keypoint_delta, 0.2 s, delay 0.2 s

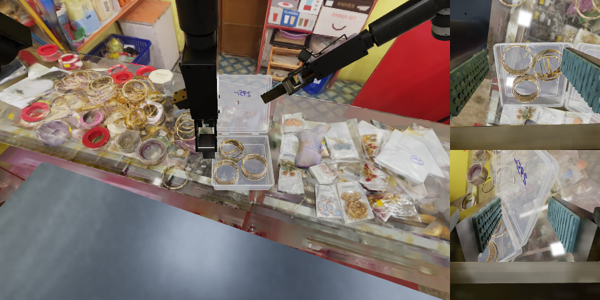R 115 372 406, -75 66 1, 39 43 82, 47. L -28 357 256, 0 100 -1, 0 1 100, 71. Base. Head 19 57. Camera 497, 1 84 54, 100 -1 0

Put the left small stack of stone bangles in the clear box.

R500500500498498496502501504 L466475502499501504501501495 B500500501 E500500
